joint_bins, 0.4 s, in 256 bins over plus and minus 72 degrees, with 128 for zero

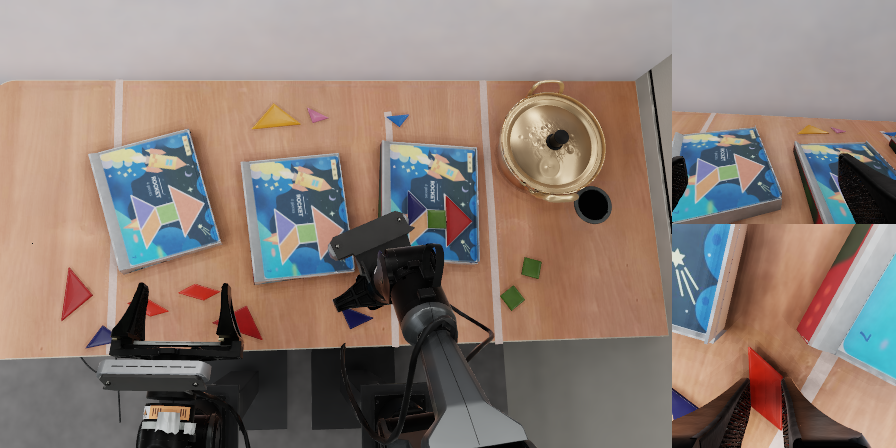R joints 7 87 -36 1 45 -17, 206 -119 18, -1 -1 -100, 41 -91 0, 19. L joints -2 0 -2 -4 18 -1, 184 150 157, 98 -2 -20, 0 -100 9, 100. Camera 146 5 853, 19 -7 -98, 1 -100 7

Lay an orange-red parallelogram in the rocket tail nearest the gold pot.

121 126 117 130 139 143 19 128 128 128 128 128 128 255
